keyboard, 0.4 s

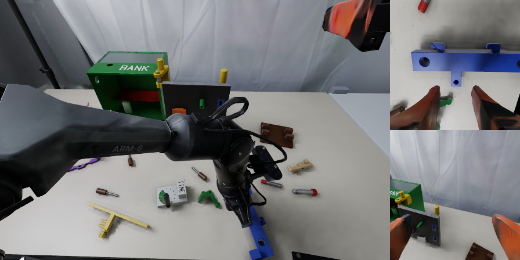R 214 47 251, -25 22 94, 96 -2 26, 99. L 96 414 192, 21 98 5, 19 1 -98, 35. Camera 481, 0 70 72, 100 0 0

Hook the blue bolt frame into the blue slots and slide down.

L> d4 f23 w3 x1
